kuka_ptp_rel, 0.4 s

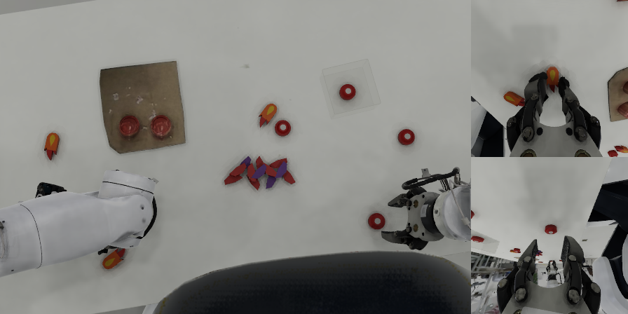R joints -19 -12 -27 -113 125 19 -23, 223 -268 51, 5 33 -94, -99 17 0, 47. L joints 23 -54 23 -95 -123 26 67, 306 248 12, 11 33 -94, 95 -31 1, 21. Camera 187 18 1088, 17 -2 -98, -12 -99 0

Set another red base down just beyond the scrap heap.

R: PTP_REL {A1 -3.18, A2 -6.61, A3 -1.04, A4 5.40, A5 0.02, A6 -4.36, A7 2.12}
R: GRIP(47.7)
L: PTP_REL {A1 -5.82, A2 1.28, A3 -0.44, A4 -4.19, A5 2.40, A6 9.89, A7 -4.73}
L: GRIP(0.0)
